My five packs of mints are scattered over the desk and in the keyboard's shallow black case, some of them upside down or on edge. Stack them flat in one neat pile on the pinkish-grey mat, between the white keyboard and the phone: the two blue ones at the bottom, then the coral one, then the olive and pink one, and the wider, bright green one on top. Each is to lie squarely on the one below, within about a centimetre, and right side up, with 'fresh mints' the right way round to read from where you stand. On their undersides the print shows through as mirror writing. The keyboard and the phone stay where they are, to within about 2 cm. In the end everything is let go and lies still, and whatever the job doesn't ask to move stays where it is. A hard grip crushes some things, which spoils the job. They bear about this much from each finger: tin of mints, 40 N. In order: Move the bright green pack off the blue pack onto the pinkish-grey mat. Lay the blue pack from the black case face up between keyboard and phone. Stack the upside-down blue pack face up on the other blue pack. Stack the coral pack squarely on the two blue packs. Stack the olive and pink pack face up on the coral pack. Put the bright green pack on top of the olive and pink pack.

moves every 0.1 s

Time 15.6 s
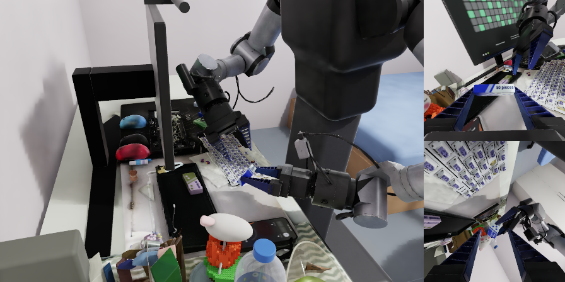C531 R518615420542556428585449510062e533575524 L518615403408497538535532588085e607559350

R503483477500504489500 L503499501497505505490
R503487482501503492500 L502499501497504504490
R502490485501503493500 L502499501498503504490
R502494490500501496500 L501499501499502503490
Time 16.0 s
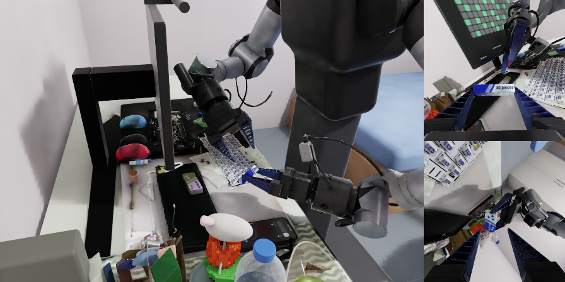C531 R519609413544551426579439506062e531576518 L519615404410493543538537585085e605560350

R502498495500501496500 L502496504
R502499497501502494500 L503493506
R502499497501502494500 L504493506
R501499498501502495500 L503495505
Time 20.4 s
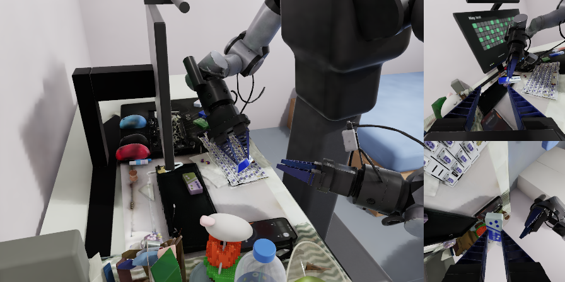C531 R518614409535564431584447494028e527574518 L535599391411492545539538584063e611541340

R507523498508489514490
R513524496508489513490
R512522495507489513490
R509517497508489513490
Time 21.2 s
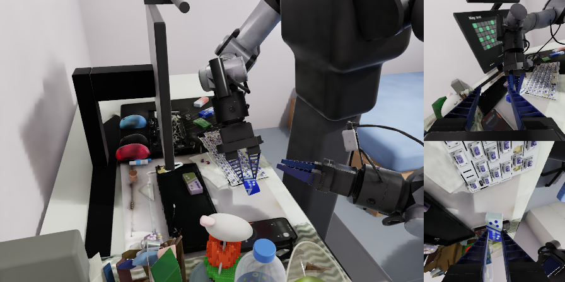C531 R523628407522589459597482514028e519569504 L535599391411492545539538584063e611541340

R505509498507489513490
R504510499508489513490
R504510499508490513490e490488478
R503506499505494508490e490489487
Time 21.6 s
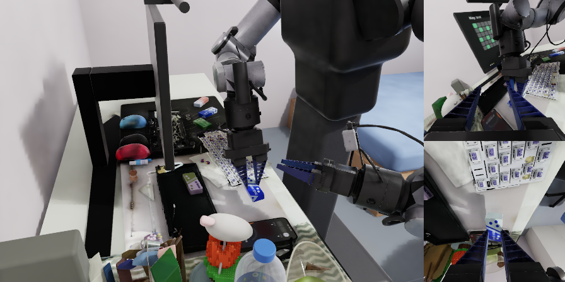C531 R525631406511595471596497526028e516566497 L535599391411492545539538584063e611541340

R501505500502497504490
R501506500
R503506499
R503506499501499501490
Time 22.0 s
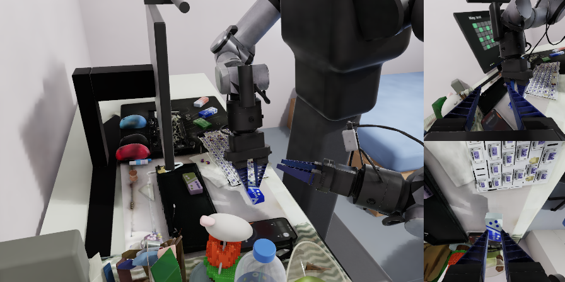C531 R525633406508596473596500528028e515565495 L535599391411492545539538584063e611541340

R503506500e495495496
R502506500e494493497
R499504501
R500502501
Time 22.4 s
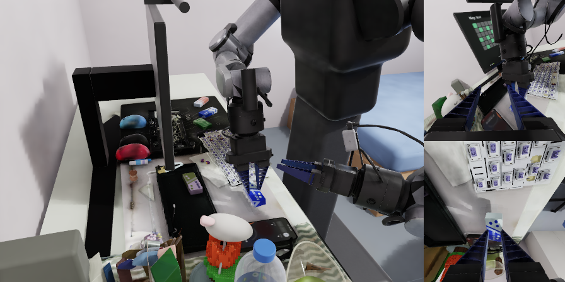C531 R526635406508596473596500529028e514564494 L535599391411492545539538584063e611541340

hold
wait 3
R500507500500499501490
R500513500500499503490
R500516501
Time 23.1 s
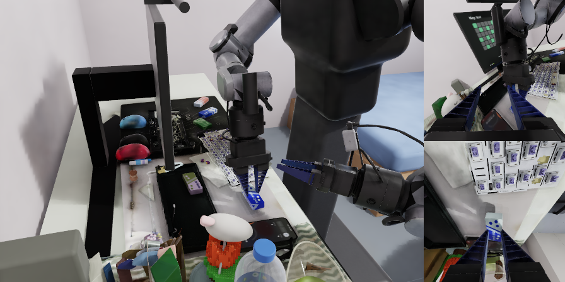C531 R526638406506596473596502529028e515565494 L535599391411492545539538584063e611541340

R502516501
R500510501500501499525
R501503500500501499525
R501502501501500500520e498498499
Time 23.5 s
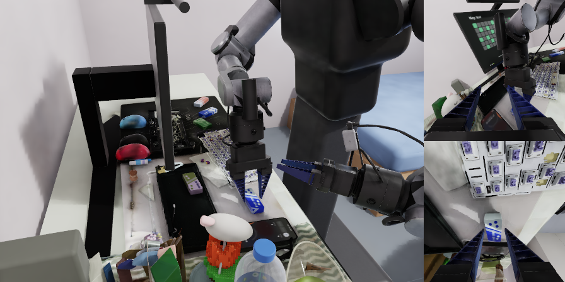C531 R526641406506596473596502529050e516565494 L535599391411492545539538584063e611541340

hold
hold
hold
hold
R500491501 L497506509500499492500
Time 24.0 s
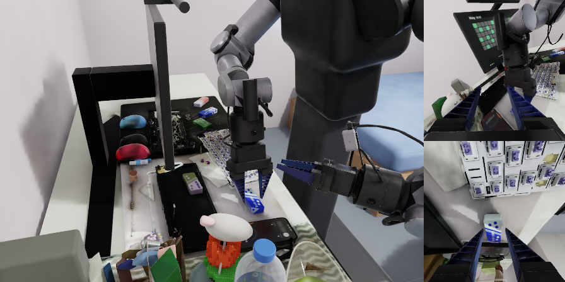C531 R526641406506596474596502529051e515565494 L535600391411495544539538584063e611540340

R499483502 L495513519499499484500
R495478512499507498511 L495513525500500481500
R494477523499513495511 L494513524500499481500
R494484530500515494506 L494514523500499482500
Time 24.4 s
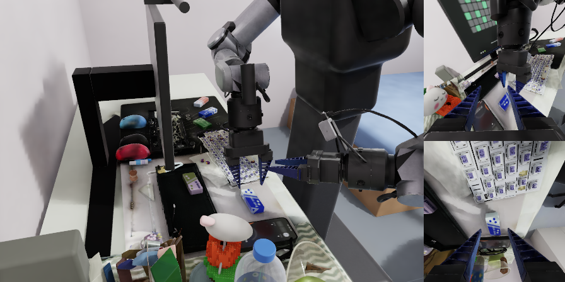C531 R524633413507596472599497517061e513564502 L533607400412521542547528584063e612535338

R494489530499516494500 L494514524502498482500
R493494533500516494500 L494514524503497481500
R492495534500516493500 L493512526503497482500
R493495534500516493500 L493510526504497483500
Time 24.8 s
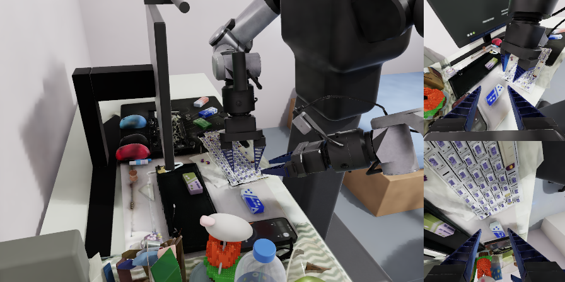C531 R522630426510595470599488493061e515565517 L531614409419545538548513587063e613537339

R493496535500515494500 L493509527506497483500
R496498521500509496500 L494504519504499490500
R495499521500509496500e512503522 L494503520505499491500
R494497529500512495500e516501530 L494507523506497486500
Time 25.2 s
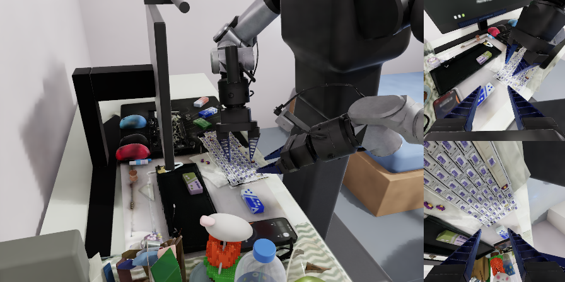C531 R520630437511594468595481477061e519565529 L530618416428558538546498589063e608542340

R495500527502510496500 L493502519504498491500
R494499524501509497500 L493499519505499492500
R492498530501512496500 L496503522506498488500
R493499530502511496500 L493499521505498491500
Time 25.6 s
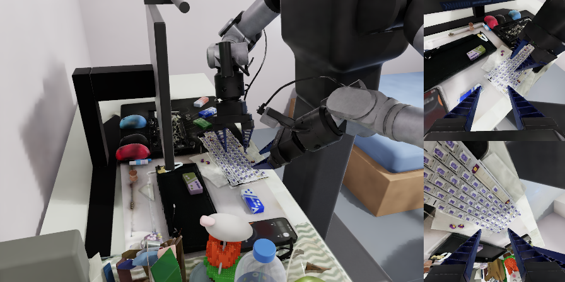C531 R517629449512594469589476462061e524562540 L528620424437567540541485590063e597549340

R494498528501509497500 L494498520506499492500
R492499532501510497500 L494498521507499491500
R492500534502510496500e517491526 L493497520507499491500e481512505
R492499533502509497500e517491523 L494496520508499491500e483510505
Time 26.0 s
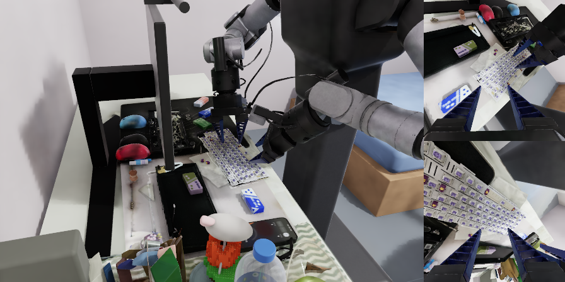C531 R515629462513594469582472449061e529558550 L527619432447571546535470589063e589553342

R491500536503509498500 L493495519509498491500
R491500534502508498500 L493495518508498492500
R492500533502507498500 L493495518508499493500
R491500535503507499500 L493495518509500492500
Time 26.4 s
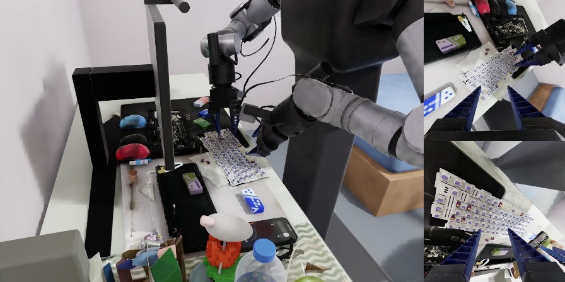C531 R512629476512595470574471440061e534551559 L526618440456572554528454584063e582555343

R491500534503506500500 L493494517509500492500
R491500534503505500500 L493493517509500493500
R492500536503504500500 L494493518510500493500
R491501535504504501500e513485513 L493494516509500493500
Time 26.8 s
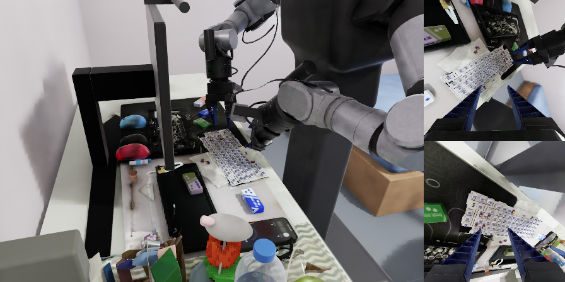C531 R509629490510596473570474434061e538543565 L525615448465569564521440577063e574554343

R491501535504503502500e513486512 L494495512510501493500
R491501536504502502500 L495496509511502493500
R491501535504502502500 L496500504509501493500
R491501535503501503500 L496499504509501494500e487490498
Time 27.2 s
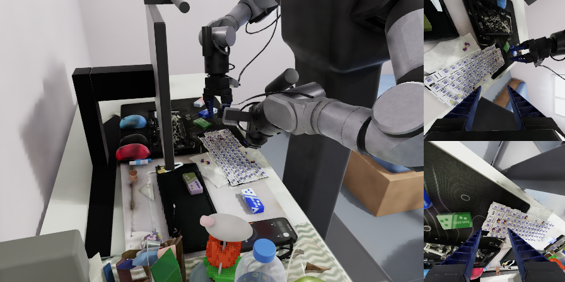C531 R505629503507597478569479431061e542536570 L525613452474561575514426566063e568550342

R491501536503501503500 L497499505510502494500
R492502536504501503500 L496500504509502494500
R492502535504500504500 L496501503509502494500
R491502536504499504500 L497501502508502494500
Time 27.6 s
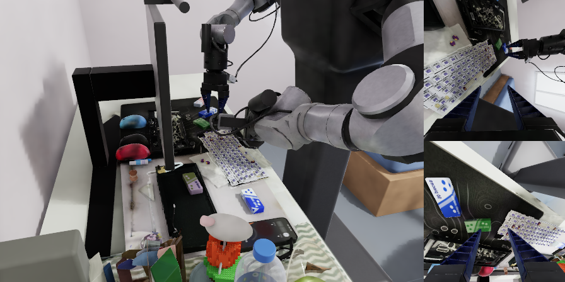C531 R502630517502598482570486430061e545527573 L525612455483552584509416554063e562546343

R495501523503499502500e507492503 L495502500505501496500
R495501520502500502500e507494503 L496500503507501496500e512520506
R493502527503499505500 L497499506511503493500e518530512
R491502535504498506500 L496500505512503492500
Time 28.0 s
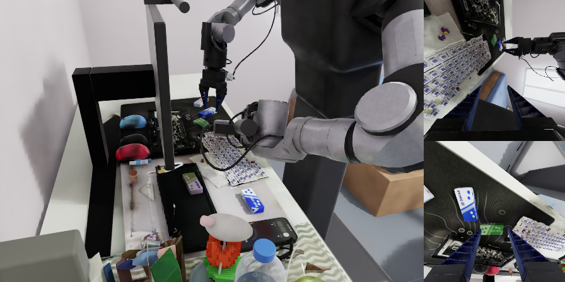C531 R500631528496599486572493431061e547523574 L525611457492542590503409542063e564553346

R494502527503498505500 L494500503509501494500
R495502521503499504500 L496500504510503493500
R496502519503498504500 L497498507514506492500
R497501513502499503500 L496501503508503495500
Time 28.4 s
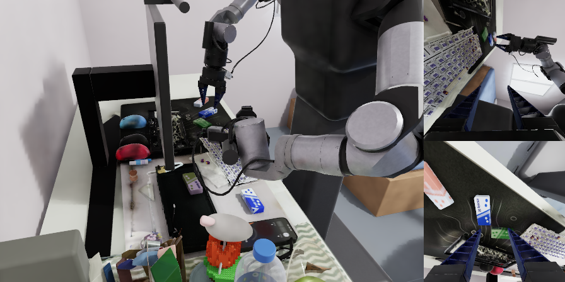C531 R498631536491599489573499432061e549519575 L524610459501527596496404527063e565562353

R498502511 L496502502506502495500
R497502511 L498499504509504494500
R497502512 L496501504509504494500
R498502508 L496502502505502497500
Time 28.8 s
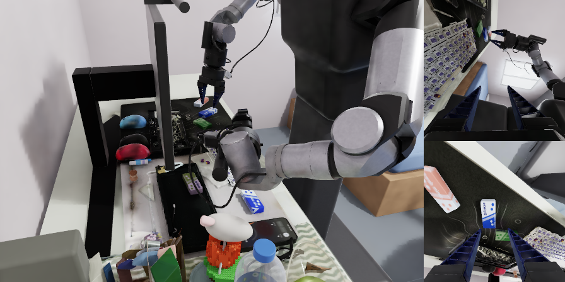C531 R497632539490599489574500432061e549518575 L524609461508516598489402517063e562567360

R499502507 L497501502504501498500
R499503505 L498500503504502497500
R499504505e504507500 L498501503504503497500
R499504505 L498500503505503498500
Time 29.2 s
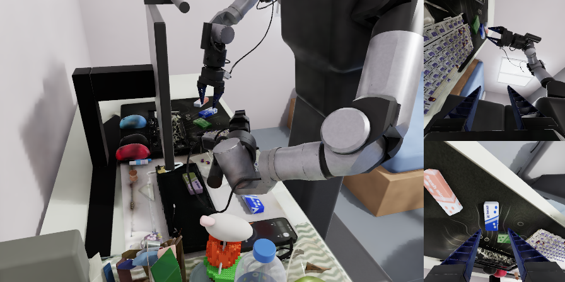C531 R496634541490599489574500432061e550520575 L524609462513509599485402511063e560569364

R498503505 L498500502505503497500
R499503505 L497501502504502497500
R500502503 L497501502
L498501501
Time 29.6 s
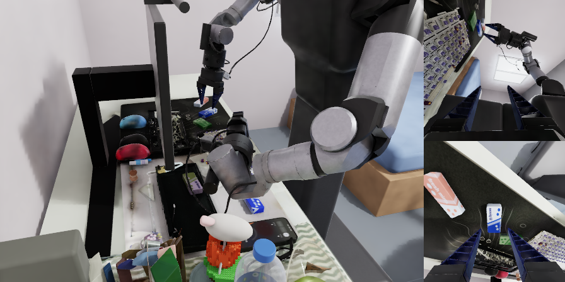C531 R496635543490599490573500432061e550521575 L523609462515504599482402506063e557570369

hold
hold
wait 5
R501505501
R501510502500501500500
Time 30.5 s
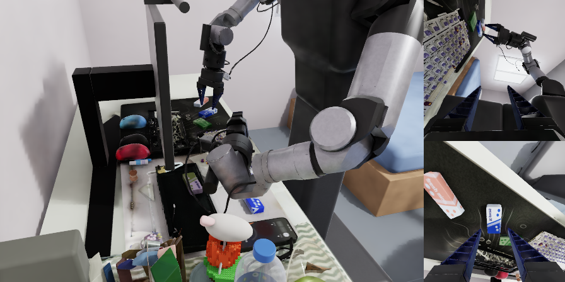C531 R496636543490599490573500432061e551522575 L523609463515504599482402507063e557570369

R502512503500502499500
R501512503
R500512501500501500488
R500511501501501501488
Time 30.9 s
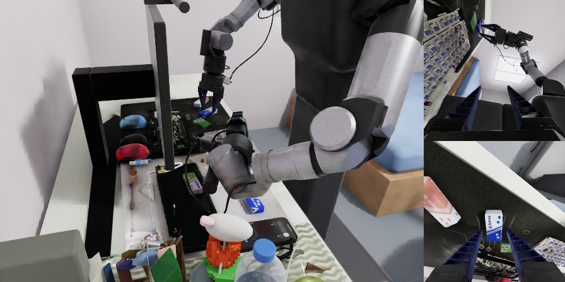C531 R497641544490599490572500431054e552527574 L523609463515504599482402507063e557570369

R500506500501500501460
R499502500500500500460
R498500500500500500463
R500500500500500500466
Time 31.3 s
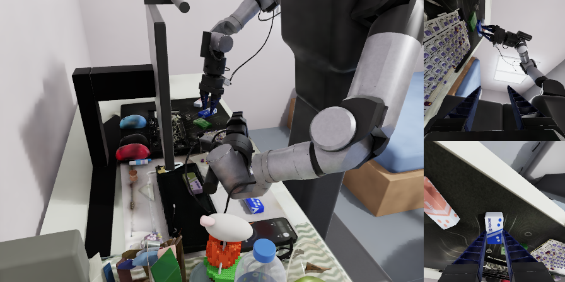C531 R496642544490599490572500430035e552528574 L523609463515504599482402507063e557570369

R500500500500500500466
R500500500500500500466
R501491501
R501483501
R504475490494502497490
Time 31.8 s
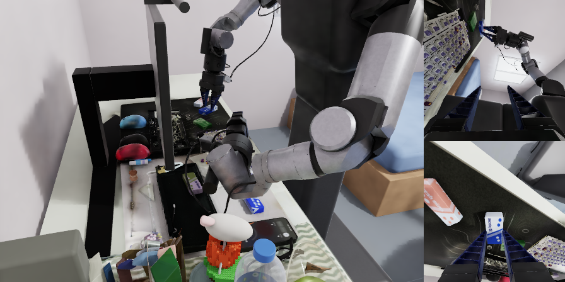C531 R497637543492599488571497430035e551524575 L523609463515504599482402507063e557570369

R509470478487505492490
R508476477486506491490
R508484478487506491490
R510489477486507491490
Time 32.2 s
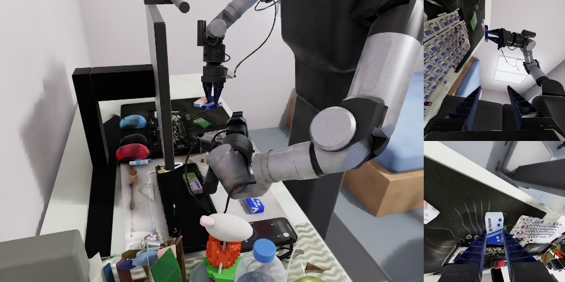C531 R502629532503594467563473427035e551521575 L523609463515504599482402507063e557570369

R508489476486507492490e509517500
R507490475486507491490
R507490474485507491490
R507491475485507491490
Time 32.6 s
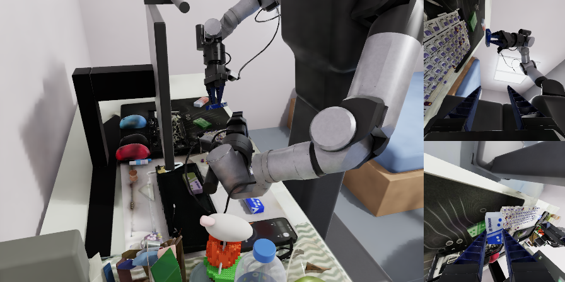C531 R506624521510584446550449430035e554528574 L523609463515504599482402507063e557570369

R509492475486507491490
R509492474486507491490
R510492473486507491490
R509493473486507491490
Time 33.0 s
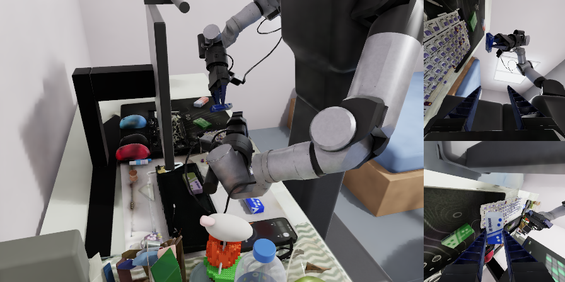C531 R509621510514568428535429439035e556536572 L523609463515504599482402507063e557570369

R509493473485506490490
R509494474485506490490
R509494474486507491490
R510494473486507491490
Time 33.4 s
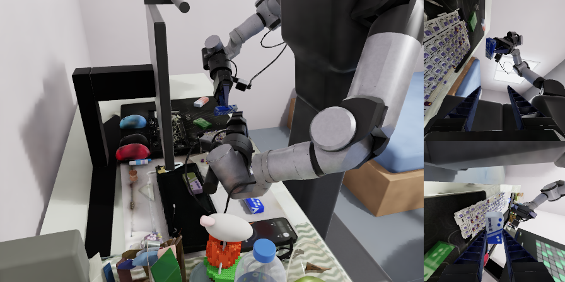C531 R513618498514549414520413454035e559545568 L523609463515504599482402507063e557570369

R510493473485507490490
R509493473485507490490
R508494473486506490490
R508494473486506490490
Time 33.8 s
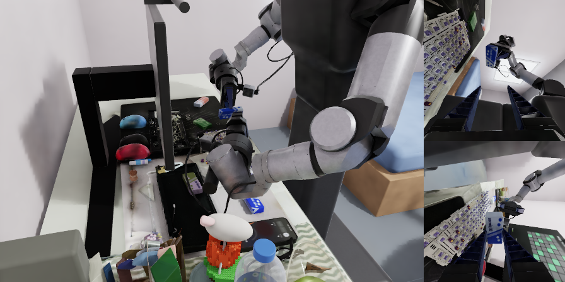C531 R516615486510526404503404474035e562555563 L523609463515504599482402507063e557570369

R508494473485507490490
R506495479485507490490
R504496485486507490490
R502498488486506491490
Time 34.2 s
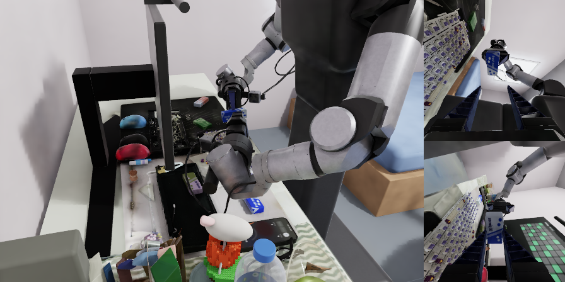C531 R518612478503503400488401497035e566563556 L523609463515504599482402507063e557570369

R503498489486506491490
R502498488493504495490
R503499488
R503498489
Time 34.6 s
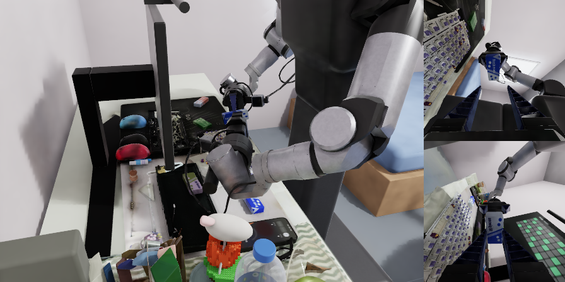C531 R519611473498494400483402507035e567567551 L523609463515504599482402507063e557570369

R503499493
R502499494
R502499494
R502499494
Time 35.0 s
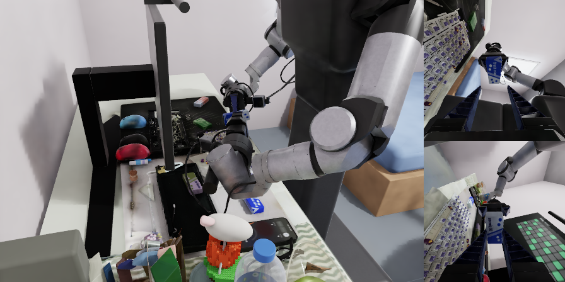C531 R519611470498494400483402507035e568567551 L523609463515504599482402507063e557570369

R501499494
R501499494
R502499495
R502500496
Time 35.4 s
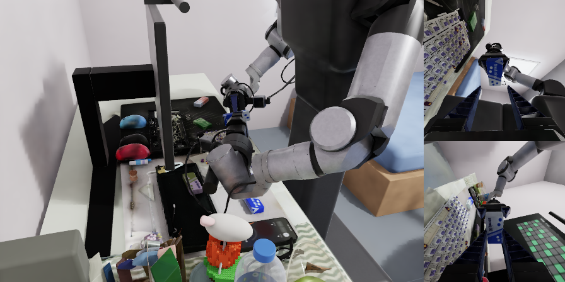C531 R519610468498494400483402507035e568567550 L523609463515504599482402507063e557570369

R502500498
hold
hold
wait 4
L502499507500501500500
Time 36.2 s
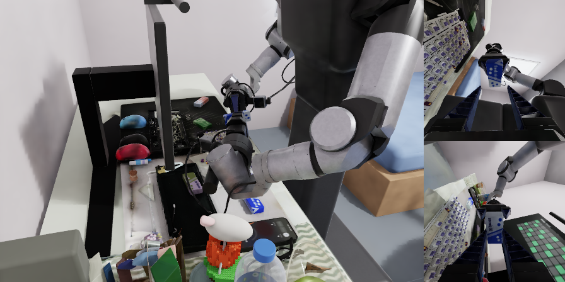C531 R520610468498494400483402506035e569567550 L523609463515504599482402507063e557570369

L503498515501502499500
L504499519501502499486
L503501518500500500486
L502502510499500500460
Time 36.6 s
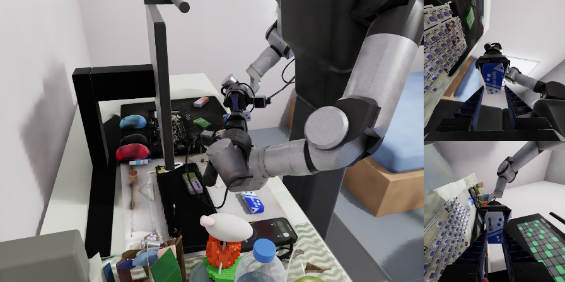C531 R520610468498494400483402506035e569567550 L524609469516503599482402506043e556571372

L502500504500500500460
L501500500500500500464
L501500500500500500469
L501500500500500500469
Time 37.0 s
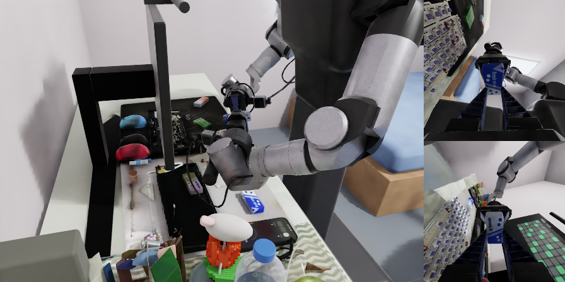C531 R520610468498494400483402506035e569567550 L524609470516503599482402506031e556572372

L501500500500500500469
R499500500500500500528
R499500500500500500528
R500500500500500500523
R500500500500500500505
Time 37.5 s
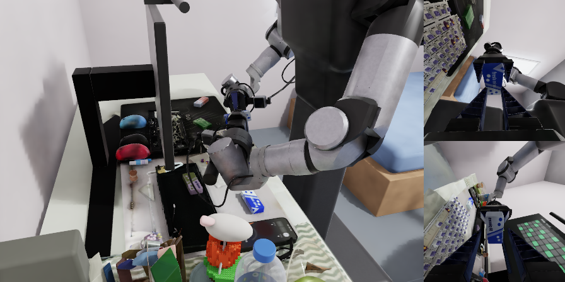C531 R520610468498494400483402506061e569567550 L524609470516503599482402506031e556571372

hold
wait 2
R499501508 L499500492
R499501517 L499499483
R497503524505495504500 L498500480495498495490
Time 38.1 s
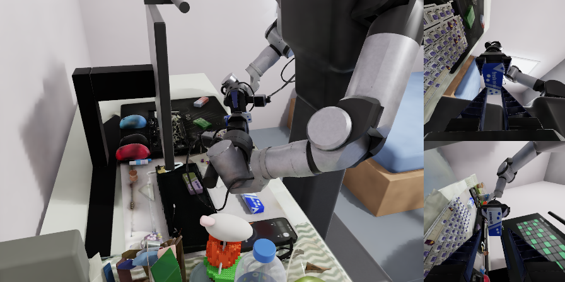C531 R520611472500495400483402505061e567566552 L524609466516505599480402508031e557570369

R495504527510491507500 L499501481490496491490
R491504528512489509500 L502501482489496491490
R492504527512488509500 L503501483489496491490
R490505528513489509500 L503502483489496491490
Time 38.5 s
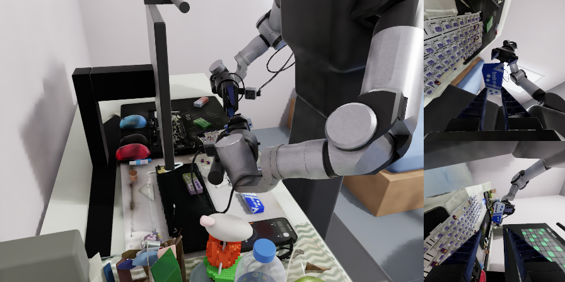C531 R518613484515514402495401485061e559560559 L524610457511519597465409522031e560564358

R490506528513489509500 L502502482489496491490
R489505527512489509500 L502502482488495492490
R488505527512490509500 L502503482488495492490e507482481
R488505528513490509500 L502503482488495492490e506483483
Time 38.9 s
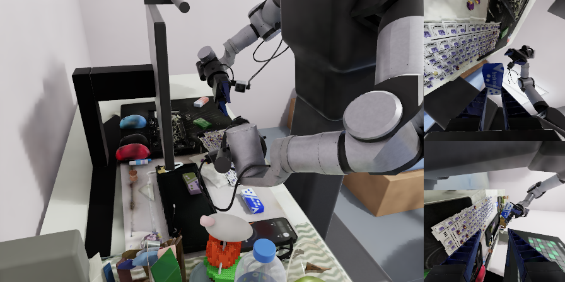C531 R514615496527534410511406467061e550552563 L525612449507536593451420535031e562556349

R488505528513489508500 L500503481488494493490
R488504527513489508500 L501503481488494493490
R488506527514490508500 L502504481488494493490
R489506527514489508500 L502505481489494494490
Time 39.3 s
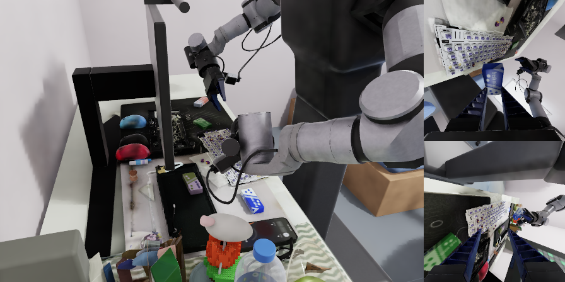C531 R509618508535555424527417452061e544545566 L525615441503552585439433543031e563546342

R488505527513489508500 L501505480489493494490
R488505527513490508500 L501505480488492493490
R489505527514490507500 L501505480488492494490
R488505527514489507500 L501506480489492494490
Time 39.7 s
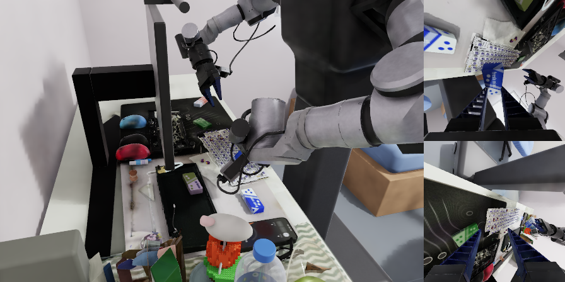C531 R505620520538573443543431441061e538539567 L525618432499566575427448545031e563537338

R487505527514489507500 L501507480490491494490
R488505527514490507500 L500508480490491495490
R488505526514490507500 L500508480490490495490
R488506526514489506500 L499507482490489495490
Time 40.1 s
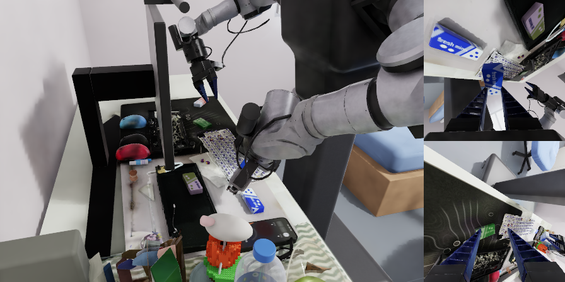C531 R500623532538586466558450436061e534534568 L525622423494578563417462540031e562529336

R487506526514489506500 L500507484491489495490e501491498
R488505527514490506500 L500505489492489495490e501495499
R488505527514490505500 L500504492493488495490
R488506526514489505500 L500503495493488495490
